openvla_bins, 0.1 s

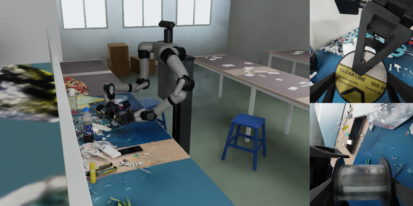R -263 107 1831, 34 74 -58, -50 66 55, 63. L -232 100 1809, -83 9 54, 50 -29 82, 66. Base. Camera 842, 0 -94 -34

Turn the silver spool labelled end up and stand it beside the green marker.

129 130 128 118 134 112 165 128 128 128 128 128 128 175 128 128 128
